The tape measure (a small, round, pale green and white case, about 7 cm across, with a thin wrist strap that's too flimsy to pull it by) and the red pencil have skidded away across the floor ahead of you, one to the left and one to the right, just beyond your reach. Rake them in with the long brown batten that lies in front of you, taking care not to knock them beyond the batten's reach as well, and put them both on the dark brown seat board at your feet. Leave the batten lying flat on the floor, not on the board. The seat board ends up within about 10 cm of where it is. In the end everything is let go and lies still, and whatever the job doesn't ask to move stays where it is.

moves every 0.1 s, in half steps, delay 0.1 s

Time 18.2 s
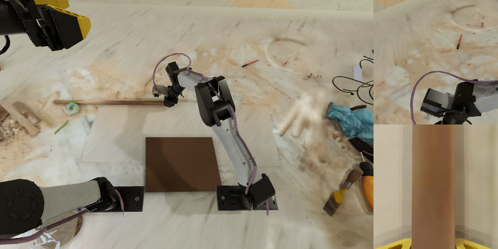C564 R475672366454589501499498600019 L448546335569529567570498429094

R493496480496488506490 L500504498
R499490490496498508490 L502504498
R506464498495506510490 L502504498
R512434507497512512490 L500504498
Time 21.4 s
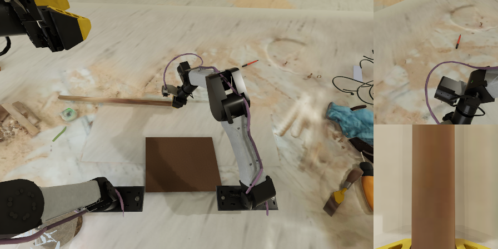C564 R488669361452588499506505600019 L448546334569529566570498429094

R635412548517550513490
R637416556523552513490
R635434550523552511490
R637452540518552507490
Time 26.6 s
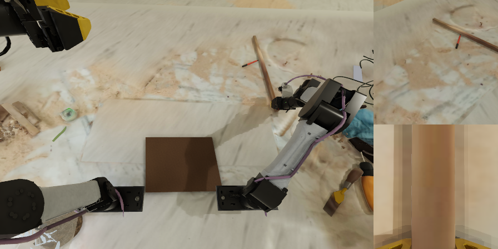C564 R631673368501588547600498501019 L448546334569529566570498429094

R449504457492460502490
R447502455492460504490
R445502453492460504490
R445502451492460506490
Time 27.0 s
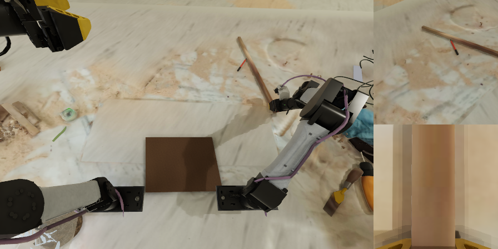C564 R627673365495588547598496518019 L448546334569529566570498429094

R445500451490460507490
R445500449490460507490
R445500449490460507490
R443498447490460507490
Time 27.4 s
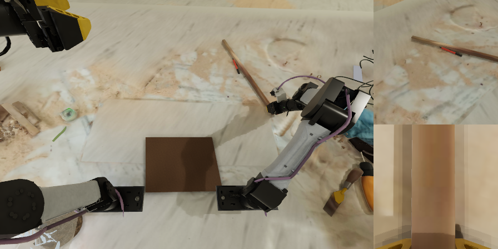C564 R622673362488588546594495535019 L448546334569529566570498429094

R443498447490460505490
R443498445490460505490
R443496447490460505490
R443496447490460505490
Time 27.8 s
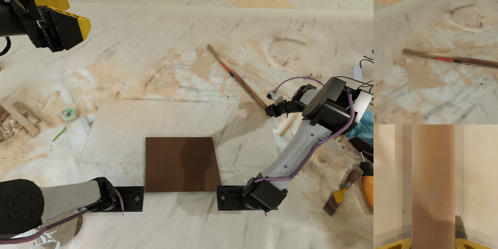C564 R617673359480588543586495550019 L448546334569529566570498429094

R441496447490460505490
R441494447490458505490
R441494449488458505490
R439494449488458505490
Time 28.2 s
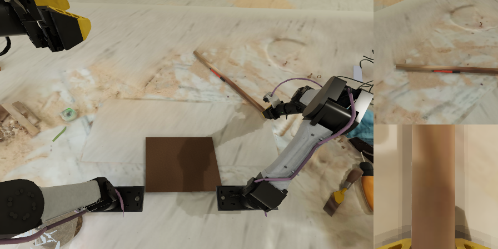C564 R612673355474588539577495564019 L448546334569529566570498429094

R441494447490458505490
R441494447490458503490
R443494445490460503490
R443494445488460503490
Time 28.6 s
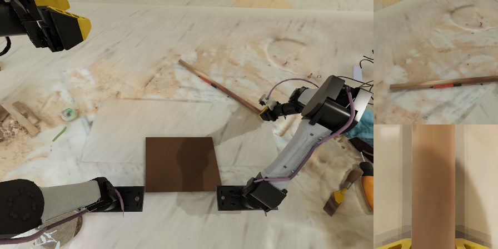C564 R607673352468589533564494577019 L448546334569529566570498429094

R445494443488460503490
R445494443488460503490
R445494441488458503490
R447494441488458503490
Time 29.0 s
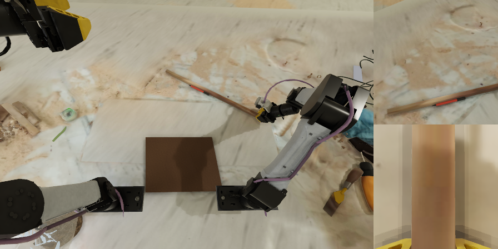C564 R601673349463589528551494586019 L448546334569529566570498429094

R447494441488458503490
R451494443488462503490
R453494443488464503490
R459492446486470501490
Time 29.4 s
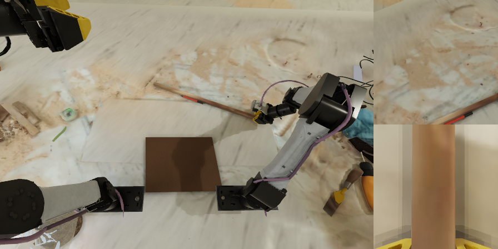C564 R596673346459589522535493593019 L448546334569529566570498429094

R465492450486474501490
R480492461486490503490
R494492470486502503490
R513492483488518503490
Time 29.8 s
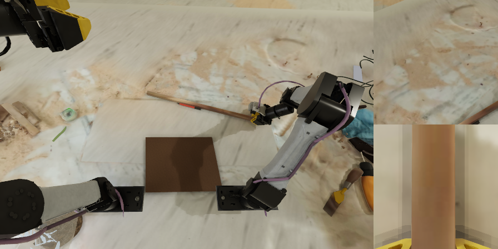C564 R593673344458589518527494596019 L448546334569529566570498429094

R528492494488532503490
R530492502488538503490
R539492510492540502490
R530492506494530502490
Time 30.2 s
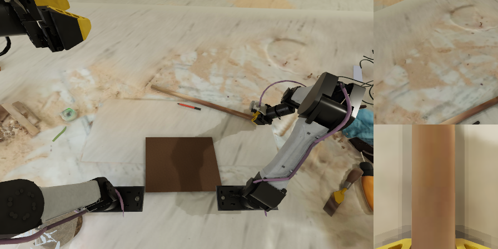C564 R595673345459589520537496593019 L448546334569529566570498429094

R518494499494520502490
R505496490492512504490
R501498488492508504490
R501498486494506504490
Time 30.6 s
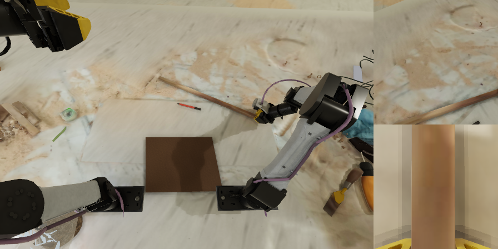C564 R598673347461589523545496589019 L448546334569529566570498429094

R501498488494506504490
R501498488494504504490
R499498486494504504490
R499498488494504504490
R499498486494504504490
R499498486494504504490
R499498486494504504490
R499498486494504504490
R499496486494504504529 L482520501494492500500
R499494486494504504529 L462540504486484501500
R499486488494504504524 L426578508474468501500
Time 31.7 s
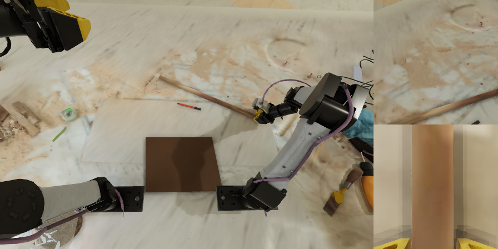C564 R599673347462589524546496589034 L447548334568530567571496429094

R495480488494502502500 L400602512466456504500
R493440490 L385622513458448506500
R494400492 L379626513456446506500
R470368500498498498500 L377626515456444506500
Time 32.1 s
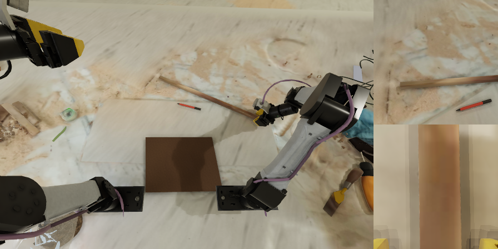C564 R598671345461589522547499588047 L433563335554542573583485447094

R446352509500496496500 L371632519454442507500
R407360513496494494500 L367634522454442509500
R368380509490492495500 L363632522454442509500
R346408503484492495500 L361632520454440509500
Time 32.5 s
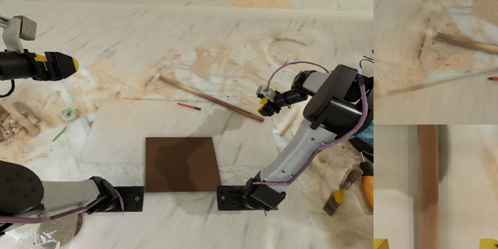C564 R591650350463590525545493589047 L415583337534560573594476475094

R346426499482494493500 L361632518454440509500
R350456500483496489500 L361632516455440511500
R350478504485498487500 L361630514455440511500
R348492511487498485505 L358628512455438511500
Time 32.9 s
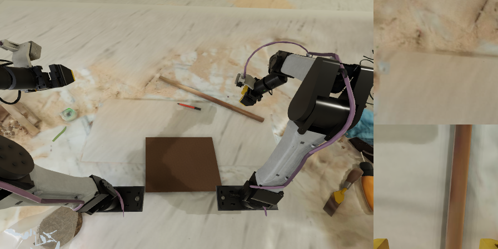C564 R565639354464592518537496593047 L397604339516577562597475507094

R349498517491498484505 L354620512457438512500
R351498528495500482505 L351610514459438516500
R354502538497500482500 L348606513459438516500
R358514536495500482500 L354604510457438516500
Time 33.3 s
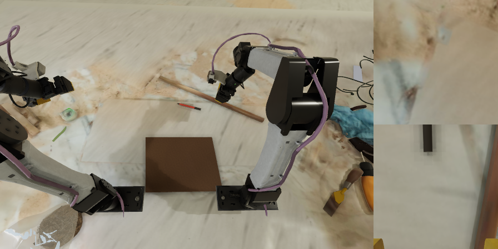C564 R537638357469594512530498595052 L379626341501590543591481537094

R363522526491500482500 L360606506457440514500
R400522512489502485500 L393584494463450512500
R434516506489504487500 L423564484468460508500
R478512495491506488500 L457532478478472505500
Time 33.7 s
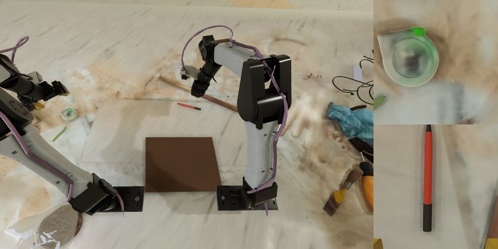C564 R512639363473596510525497597053 L360642345488596525579494560094

R504508496493506490500 L471512486486482505500
R514510491495504490500 L483504487490488505500
R510508493496502492500 L487506489490492505500
R508508496498502494500 L487508491490494505500
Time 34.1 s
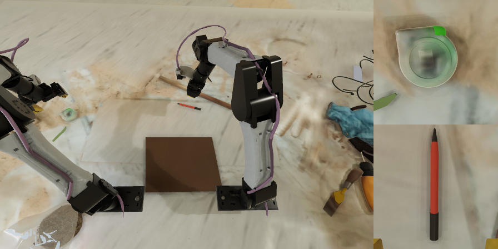C564 R510640363475596509527498596053 L357644344486597520575497566094

R508508498498502494500 L487508491492494504500
R506508498 L488508493492494504500
R506506498 L488508493492494504500
R506508498 L488508493492494504500
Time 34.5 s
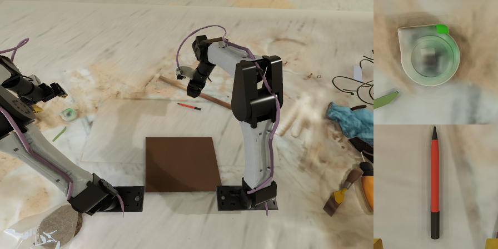C564 R510640363476597508528499596053 L357644343485597519575498566094

R506506498 L488508495494496504500
R506508498 L490508495494496504500
R506506498 L490508495494496502500
R506506498 L490508495494496502500
R506506498 L490508495494496504500
R506506498 L490508495494496504500
R506506498 L490508495494496504500
R506506498 L490508495494496502500
R504506500 L490508495494496502500
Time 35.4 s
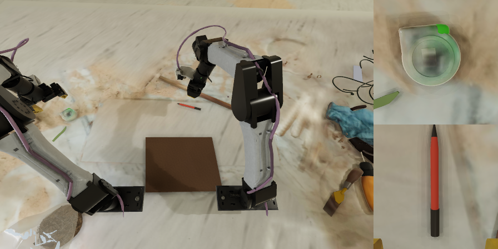C564 R510640363477597508528498596053 L357644343485597519575498566094

R502506500 L490508495494496502500
R500504500 L490508495494496502500
L492508494494496502500
L492508494494496502500
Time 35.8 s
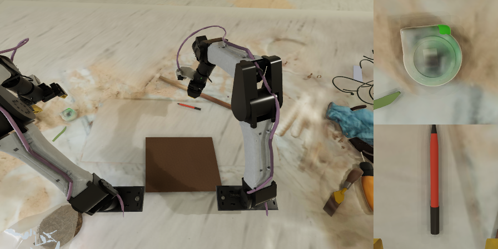C564 R511640363478597508528498596053 L357644343485597519575499567094

L492508494494496502500
R502522500 L492524496494496502500
R502540498 L492542496494496502500
R504578496 L490574499494496502500
R504608492 L492602498494496502500
R504626494 L494622496494496500500
R502626500 L492626498
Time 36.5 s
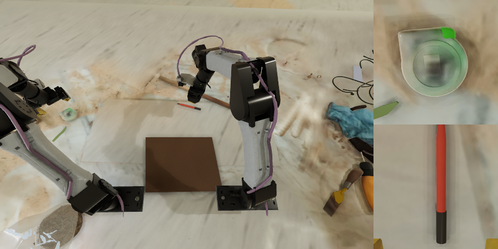C564 R512651360479598505528501596053 L356653343485597518574499567094

R495602510508500504500 L486606505
R487578519510500503500 L481586511500498506500
R483556521510500503500 L479564513500498506500
R483544517508500504500 L481554511500498506500
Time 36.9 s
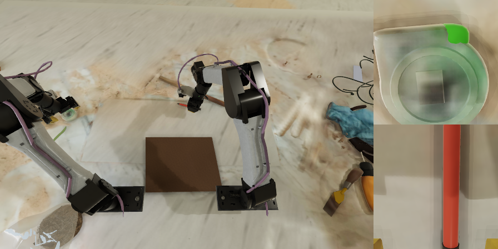C564 R512668360479598504529502596053 L356669343486598516574499567094

R487534513506500502500 L481542511500498506500
R487528511506500502500 L481532511500498506500
R487518511506498502500 L481522511500498506500
R485514511506498502500 L482518509500498506500
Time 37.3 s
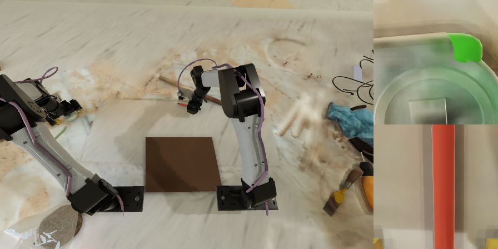C564 R512674361479598505529501596053 L356675344486598516574499567094

R486510509504498502460 L484514507500498506460
R488510505504498502460 L488512503498498504460
R490510499502498502465 L488510503498498504460
R492508494500498500486 L490510503498498504460
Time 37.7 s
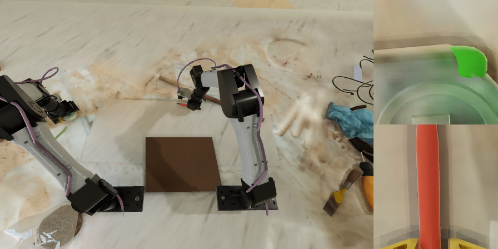C564 R511674363478597508529499596012 L355676345485597517574499567065

R494508492500498500491 L490510503498498504460
R494508492500498500492 L490510501498498504460
R494508492500498500492 L490510501
R494478492 L490480501
R494448492 L490450501
R493416486 L496418498
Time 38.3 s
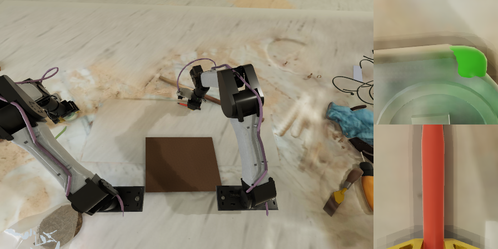C564 R511674363478597508529499596010 L355676345485597517574499567065

R491382484 L500386498
R489362475 L512360497502498508490
R488360463504500504491 L520350499505498510490
R489400449 L532384492505498510490
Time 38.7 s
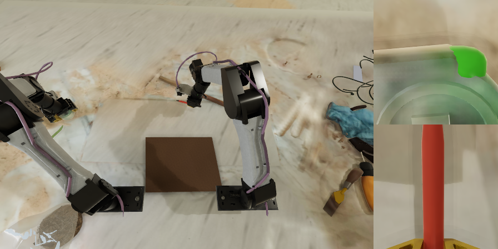C564 R510662360479597507529499596010 L356666343487598515574499567065

R491440442 L543430484500498506490
R493496450 L541496484
R496530466 L525536489
R493520490506500502491 L504526500500496506490
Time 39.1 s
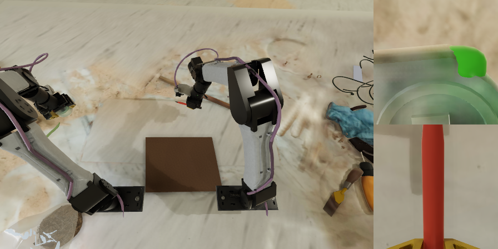C564 R509656351479598504528502596010 L363657340487598515574499567065

R492502508510500503491 L488506509503496510490
R491492513510500503491 L485494515505498510490
R492490508506500504491 L487494511503498510490
R494490502 L490496509500498508490
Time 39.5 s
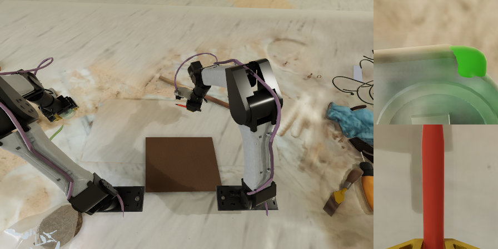C564 R509659351479598506529500596010 L364660340487598516574499568065

R496490500 L492496506500498506490
R496490500 L492496504500498506490
R496492500 L492496504500498506490
R496492500 L494498504500498506490
R496490500 L494498504500498506490
R496490500 L494498504498498506490
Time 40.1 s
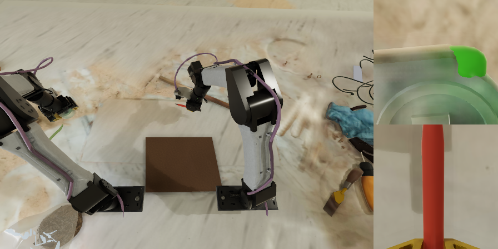C564 R509659351479598506529500596010 L364660340486598516574499568065

R496492500 L494496504
R496490500 L494496504
R496490500 L494496504
R496490500 L494496504
R496490500 L494496504
R496492500 L496498504
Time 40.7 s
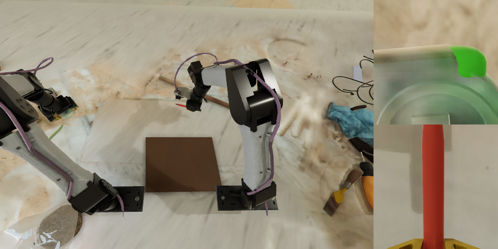C564 R509659351479598506529500596010 L363660340485598516573500568065

R496492500 L496498504
R496490500 L496498504
R494488502 L494496504
R494488502 L496496504
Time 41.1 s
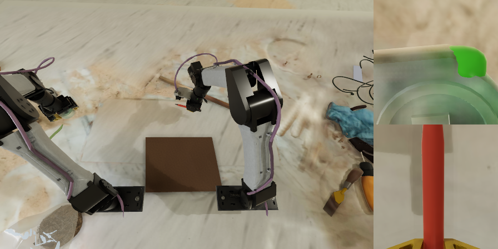C564 R509659351479598506529500596010 L363660340484598515573501568065

R501488478504510502491 L514498497
R507486456504522502491 L531498490
R519480415504540502491 L567496474
R524466400510556503491 L592482465
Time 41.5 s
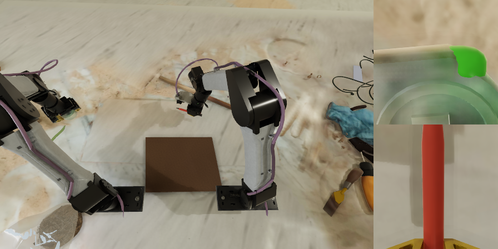C564 R511662343481598504534503594010 L367663338485598513573502568065

R526460396514568503491 L596462468508500506490
R525462402516574503491 L591456479513498509490
R523470407518578503491 L585462481515496509490
R527476402516582503491 L589474475512496507490
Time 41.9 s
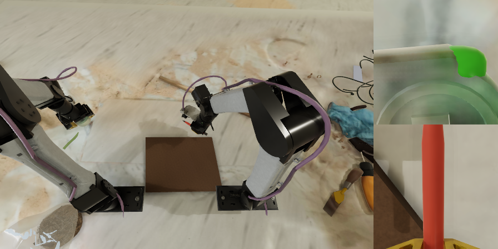C564 R517659319485599509560502580010 L385662330486598512575502567065

R530478398514584503491 L592480469508494506490
R532480398514586505491 L594482467508494506490
R533488406514582505491 L594480467508494506490
R533500412512578503491 L592482465508494506490
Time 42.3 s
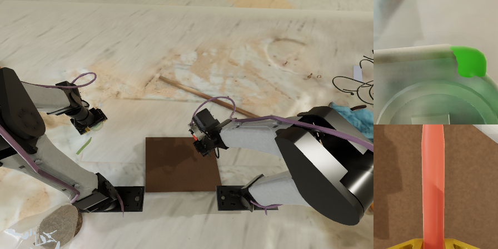C564 R522657297491598516584499555010 L403660324486598513575502566065

R525526443510564501491 L592484465508492506490
R520546467508552502491 L594486463506492504490
R512550495508536502491 L594488461506490504490
R501544512510524505491 L594490457504490504490
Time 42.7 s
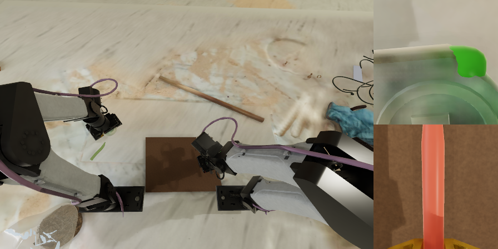C564 R527662284498598517595497531010 L420659317485598515576502565065

R487530525514514507491 L594492455504488504490
R483520527516508507491 L593494451502488504490
R485514525514504507491 L593494447500486502490
R491508523512502505491 L591496443498484502490
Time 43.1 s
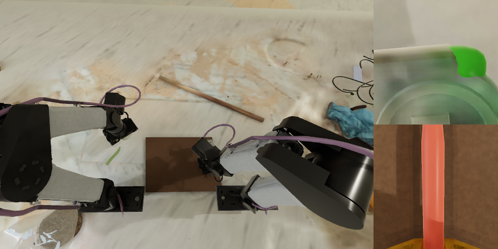C564 R528668283499598518597497524010 L439658312484597518578501563065

R495506518510502503491 L589496439498484504490
R497504516508502502491 L585498437498484504490
R499502514508502500525 L582498435498482506490
R503500512506502500525 L578498435496482506490
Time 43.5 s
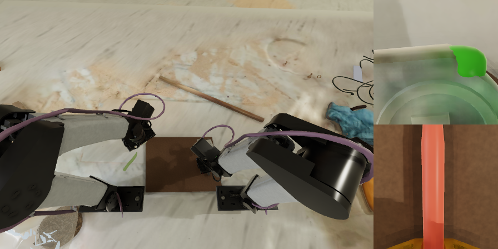C564 R526669284497598520597498524012 L458657306486597519578499562065

R503496512506502500520 L575500442496482506490
R503494510506502500500 L573500452496480508490
R505456510506500498500 L562510460498482508490
R507420510506500498500 L550518465498484508490
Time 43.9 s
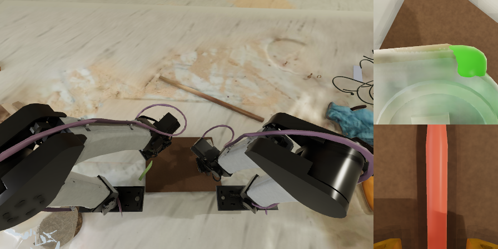C564 R526669284496598520597499524033 L475658297486597518578499563065

R531396512506502500500 L520536473499484510490
R561398509 L503548484501486510490
R614420496493500486500 L492548494502490508490
R639436484487494483500 L490544501504494506490
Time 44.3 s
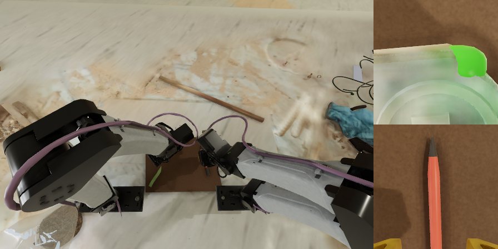C564 R529653289491595529598503520033 L481664293483597516575502566065

R643438482487488485500 L486536501502496506490
R633434480487480489500 L482534495500498506490
R601442480488472493500 L480526493500498508490
R573452482490468497500 L477520491500500508490
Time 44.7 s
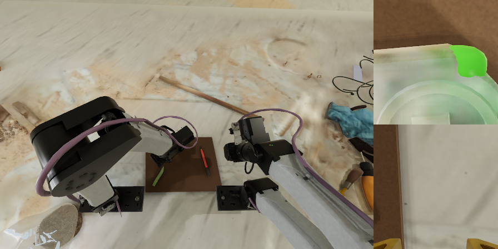C564 R554642291500596528600498509033 L482669294484597517573500568065

R529474482492466498500 L477516491499500510490
R505486488494470502500 L475514491499500510490
R494492494498478502500 L473510489499500510530
R492490502502486502500 L473508489499500510530
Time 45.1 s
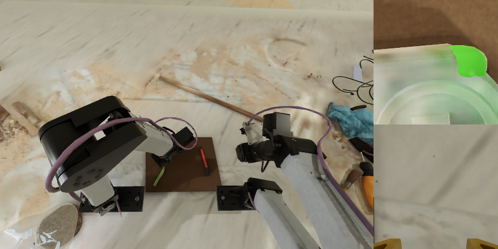C564 R560638288499597523598497519033 L483671295485597518573499568067

R496488506504492502500 L473506487497500510526
R496488508504494502500 L471506486497500512500
R498488508504496502500 L471506486497500512500
R498488508504496502500 L471506486497500512500
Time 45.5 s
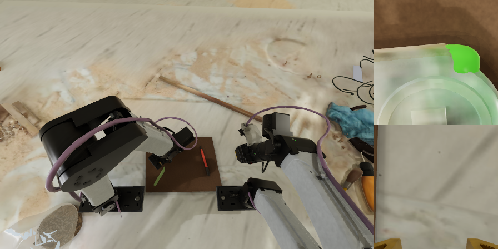C564 R560639288498597522598498522033 L483671295485597519573498568094

R498488508504496502500 L471506486495500512500
R498488508506496502500 L473504483495500510500
R499488510506496502500 L473500483495500510500
R499488510506496502500 L471464484495500510500
